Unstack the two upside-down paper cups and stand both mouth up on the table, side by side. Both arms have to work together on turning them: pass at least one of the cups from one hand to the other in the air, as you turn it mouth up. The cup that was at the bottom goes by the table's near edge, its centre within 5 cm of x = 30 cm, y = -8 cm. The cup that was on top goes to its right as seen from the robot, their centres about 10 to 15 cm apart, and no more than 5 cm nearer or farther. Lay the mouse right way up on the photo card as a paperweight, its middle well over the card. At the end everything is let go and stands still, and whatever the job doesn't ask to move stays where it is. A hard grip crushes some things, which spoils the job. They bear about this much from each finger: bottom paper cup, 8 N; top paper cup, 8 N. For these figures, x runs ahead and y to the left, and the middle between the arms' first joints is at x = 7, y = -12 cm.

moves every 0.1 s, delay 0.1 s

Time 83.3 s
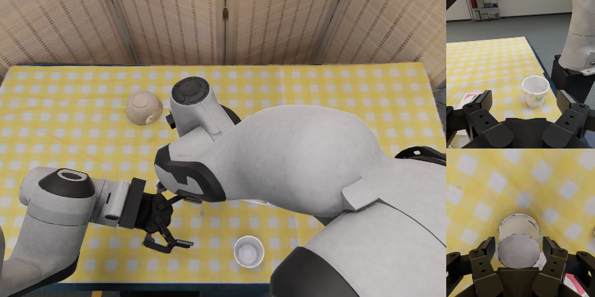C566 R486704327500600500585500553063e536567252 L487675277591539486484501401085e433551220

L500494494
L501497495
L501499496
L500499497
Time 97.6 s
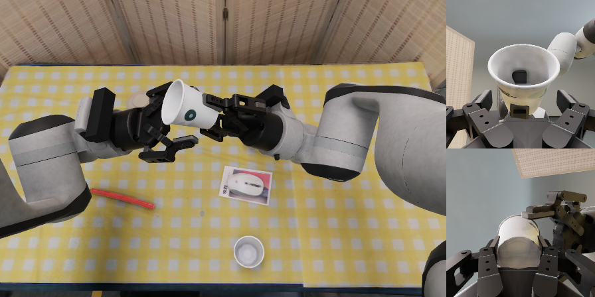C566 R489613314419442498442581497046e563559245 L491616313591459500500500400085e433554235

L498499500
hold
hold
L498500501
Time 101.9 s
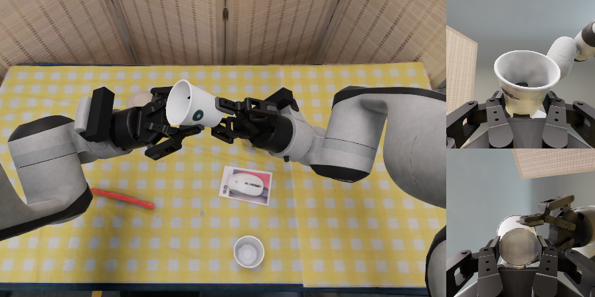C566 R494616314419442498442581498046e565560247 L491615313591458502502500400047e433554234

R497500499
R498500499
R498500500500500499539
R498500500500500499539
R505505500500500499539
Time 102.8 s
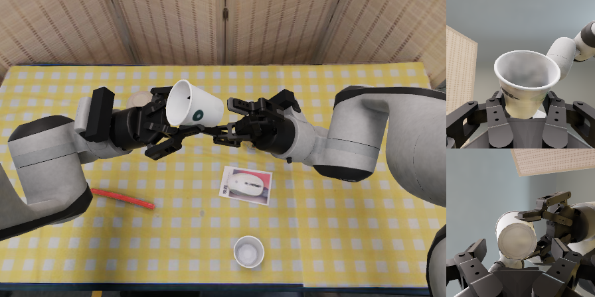C566 R496618313418444496444583498085e566561248 L491615313591458502502500400047e433554234

R527518507 L501508478500501501500
R520515506 L500514464
R513511504 L500514461500500502500
R509507503 L498521459502499505500
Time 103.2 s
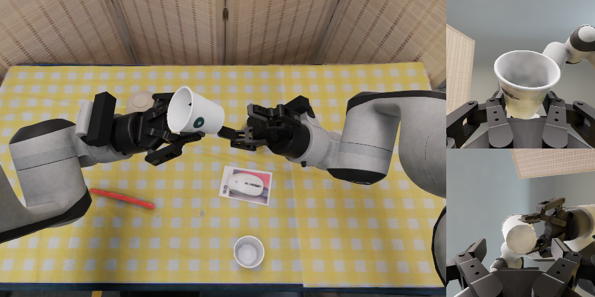C566 R504624314418443498443582498085e570564251 L492618309591459500499498400047e433554233

R506503503 L497526459503499508500
R505502502 L496531460503499511500
R504501502 L496538464503499514500
R504501502 L495542466504500516500
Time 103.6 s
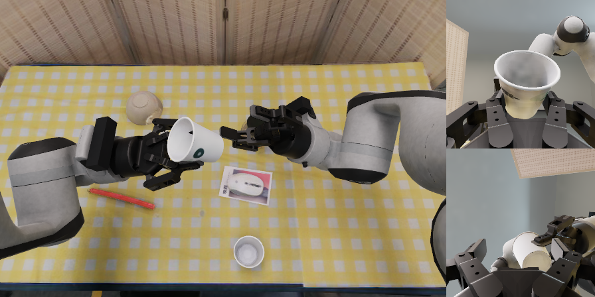C566 R504625314418443497443582498085e571564253 L491625300594465498498498400047e432553232

R504501502 L495544468504500517500
R504501502 L496532476504499513500
R504501502 L496533476504499513500
R504502502 L496535474505500514500
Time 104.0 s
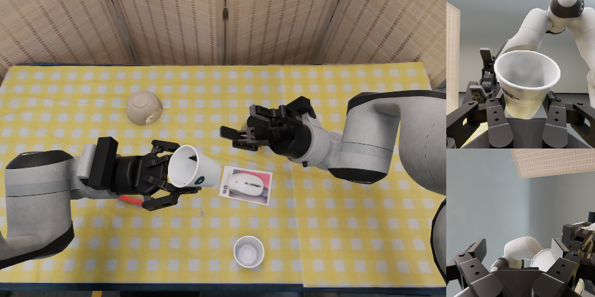C566 R504624314418443497443582498085e571564253 L490637293597478496496498400047e432553230

R504502501 L495541471505501516500
R503502501 L495532476505500512500
R502501501 L495533475504500512500
L495536474505501513500
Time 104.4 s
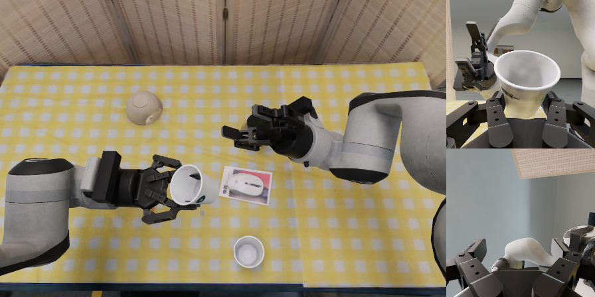C566 R505625315418443498443582498085e571565253 L489648288599490494494498400047e431553230

L494542471505501516500
L495533475505501513500
L496534474504501513500
L496536473505502514500
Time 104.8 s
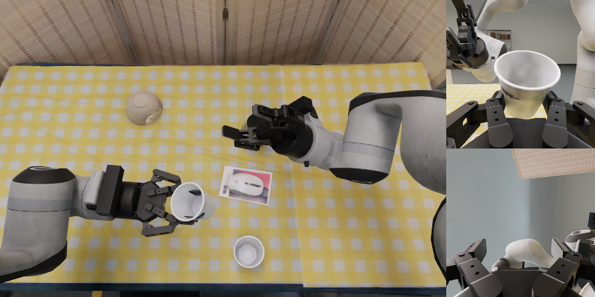C566 R505625315418442498442582498085e571565253 L487660282600503492492498400047e432553230

L496542470505503516500
L498533474505503513500
L499534473505503513500
L499538472505503514500
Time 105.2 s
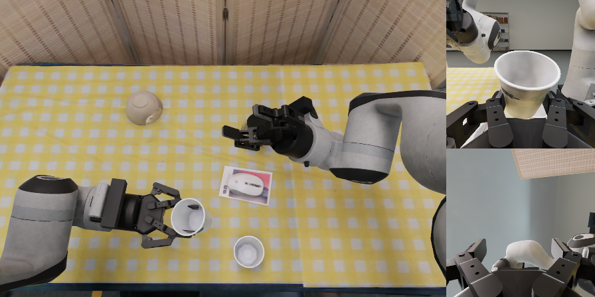C566 R505625315418442498442582498085e571565253 L486669278599514491491498400047e432553230

L498544469505504516500
L499535473504504513500
L498536473504504512500
L497540473504504513500
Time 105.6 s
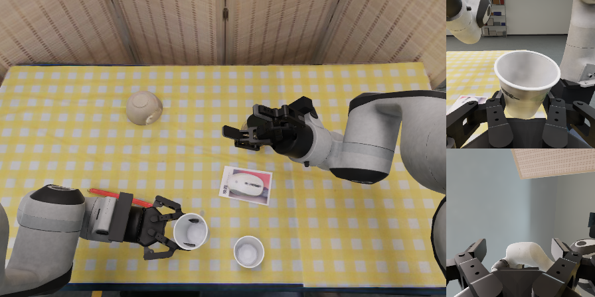C566 R506625315418442498442582498085e571565253 L485679272596527489490498401047e433553230

L496547472504505515500
L498540476503504512500
L500543479503503509500
L500544484503502507500
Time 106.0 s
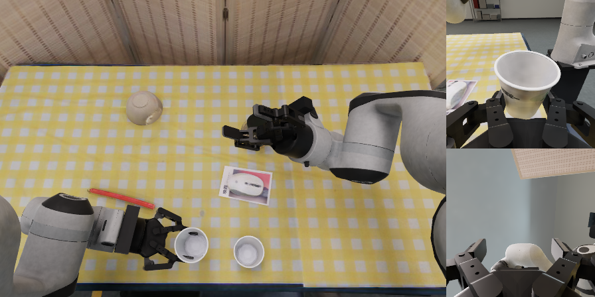C566 R506625315418442498442582498085e571565253 L484688267592538487486498401047e434553232

L500547486502502507500
L499545487502502506500
L500541491501502505500
L500536496502502504500
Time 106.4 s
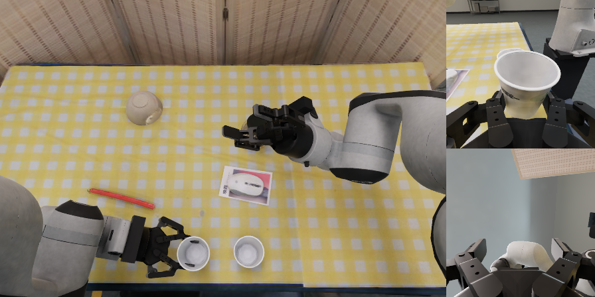C566 R506625315418442498442582498085e571565253 L484698263590542487486498401047e436556240

L500531498502502503500
L500528499502502503500
L500526499502501503500
L500524499502501503500
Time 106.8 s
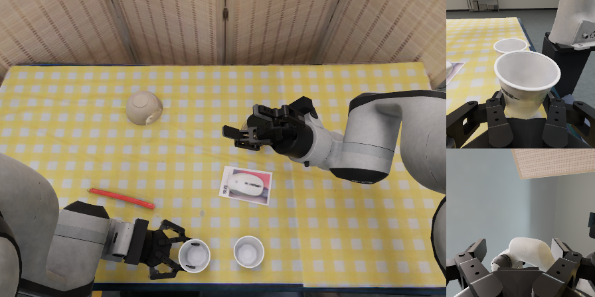C566 R506625315418442498442582498085e571565253 L484703263590542486486498401047e437560247

L500521498502501503500
L500521498502502502500
L500521498502502502500
L500519498503501502500
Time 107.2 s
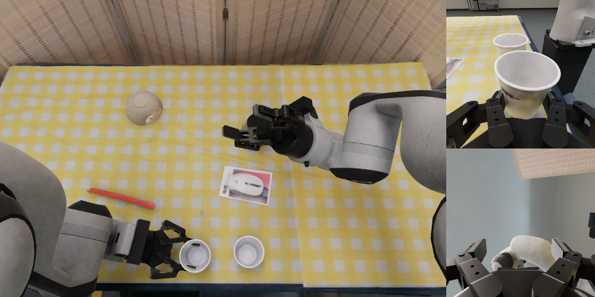C566 R506625315418442498442582498085e571565253 L484706263589542486486498401047e438562250

L500517498502501502500
L500514497502501502500
L500512498502501502500
L500511498503501502500
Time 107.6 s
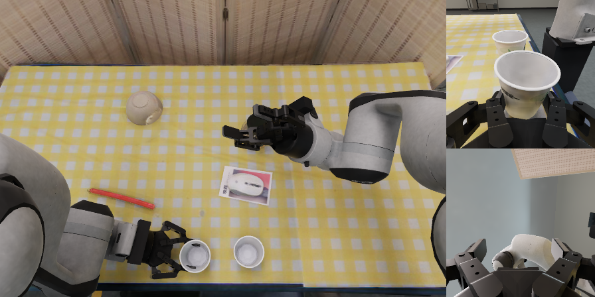C566 R506625315418442498442582498085e571565253 L484707263589542486485497401047e438563253

L500511498503501502500
L500511498503501502500
L500511498502501502500
L500511498502501502500
L500513498502501502500
L500515498502501502500
L500515497502501502500
L500514497502501502500
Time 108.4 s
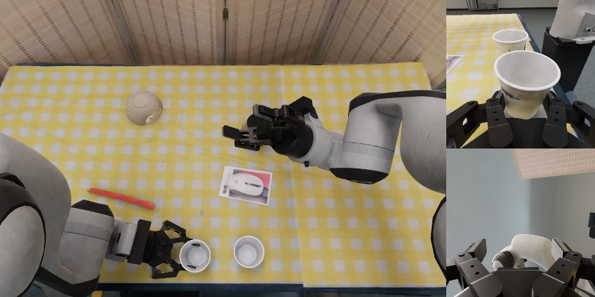C566 R506625315418442498442582498085e571565253 L484708263589542486485498401047e438563253

L500513497502501502500
L500512498503501502500
L500512498503501502500
L500512498503501502500
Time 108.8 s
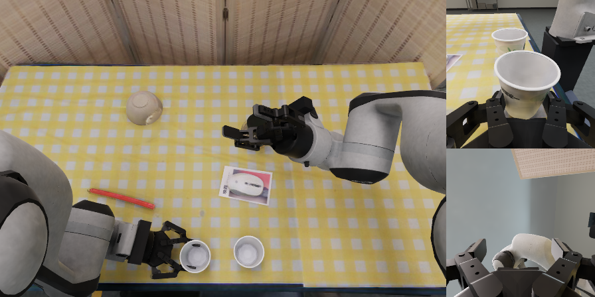C566 R506625315418442498442582498085e571565253 L484708263589542485485498401047e438564254

L500512498502501502500
L500512498502500502500
L500512498502500502500
L500511498502501502500
L500511497502501502500
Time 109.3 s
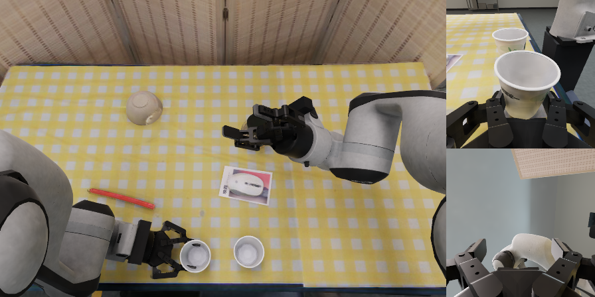C566 R506625315418442498442582498085e571565253 L484708263589542486485498401047e438564254

L500511498502501502500
L500511497502501502500
L500511497502501502500
L500511497502501502500
L500511498502501502500
L500511498502501502500
L500511498502501502500
L500510498502501502500
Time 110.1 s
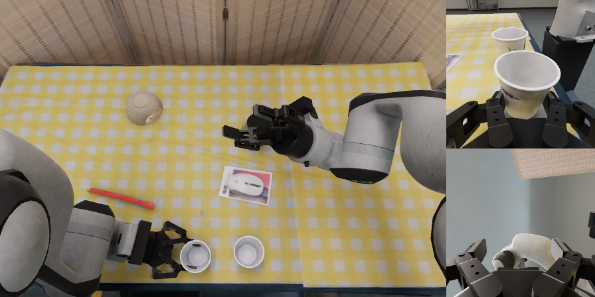C566 R506625315418442498442582498085e571565253 L484709263589542486485498401047e438564254

L499509498502501502500
L499509498502501502500
L499508498502501502500
L499508499502501502500
L499508499
L499508499
L499508498501501502538
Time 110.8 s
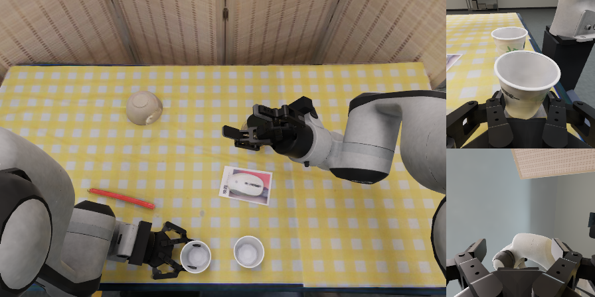C566 R506625315418442498442582498085e571565253 L484709263589542486485498401047e438565255

L499508498501501502538
L500508498501500502537
L500507499501500502525
L500507499501501502513
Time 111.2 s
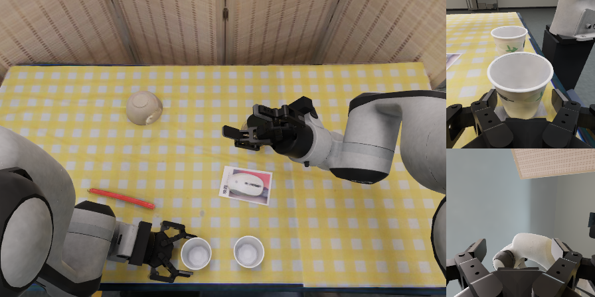C566 R506625315418442498442582498085e571565253 L484710263589543486485499401083e439565255

L500506498
L500506499
L500506498
L499506498
L499506498
L499506498
L499505498
L499505498
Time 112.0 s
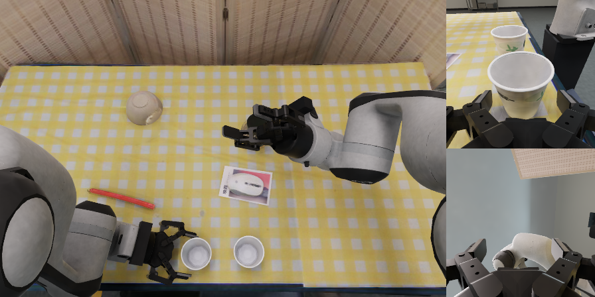C566 R506625315418442498442582498085e571565253 L484710263589543486485499401085e439565255

L499504499
L499503499
L492498501
L485493502
L473484504
L462475505
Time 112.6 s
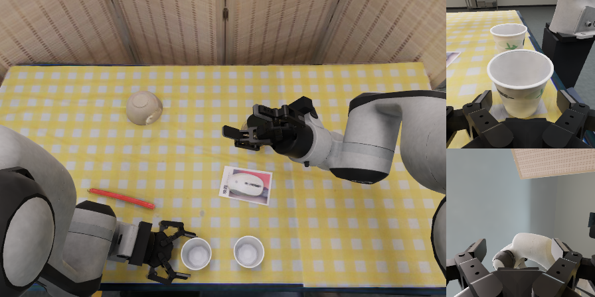C566 R506625315418442498442582498085e571565253 L483710263589544485484499401085e438565255

L457464508
L457454510
L467453508501497499500
L476456505501497499500
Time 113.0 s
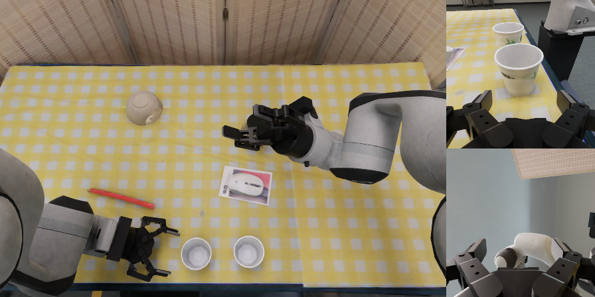C566 R506625315418442498442582498085e571565253 L469704266588546484483499401085e433561249

L489466498
L497475492
L501482489
L501486489
